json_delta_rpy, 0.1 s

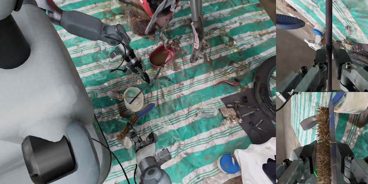R 180 -127 260, 4 87 -50, 13 -50 -86, 28. L 377 46 212, 24 -84 -49, 71 50 -50, 10. Camera 125 -316 1150, 17 33 -93, 89 -46 0

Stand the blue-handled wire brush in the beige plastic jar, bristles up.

{"right": {"position": {"x": 0.6, "y": 13.8, "z": 8.9}, "rotation": {"roll": 1.1, "pitch": 3.0, "yaw": -2.5}, "grip": 0.00}, "left": {"grip": 0.00}}
